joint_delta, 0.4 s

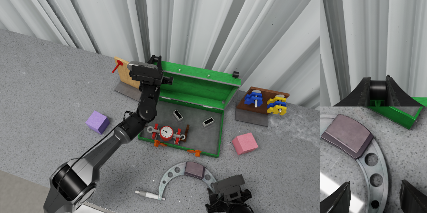R joints 21 70 -45 13 34 -17, 276 -158 59, 47 32 -82, 57 -82 1, 54. L joints -25 120 -106 -73 -29 68, 594 159 252, 100 7 2, 7 -100 0, 18. Camera 156 12 807, 43 13 -89, 29 -96 0

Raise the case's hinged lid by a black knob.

R500500500500500500501 L508519469506518495487
